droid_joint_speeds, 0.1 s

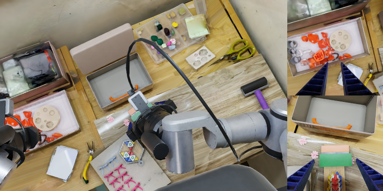R joints -40 -32 62 -123 -16 89 -28, 325 -30 38, 49 17 -85, 33 -94 0, 98. L joints -36 86 -42 -122 66 63 47, 367 303 112, 34 -6 -94, -17 -99 0, 30. Camera 181 19 957, 21 -7 -97, -32 -95 0

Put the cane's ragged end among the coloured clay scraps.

[-0.65, 0.45, -0.74, 0.78, -1.79, 0.93, -0.43, 0.32, 0.00, 0.00, 0.00, 0.00, 0.00, 0.00, 0.00, 0.71]
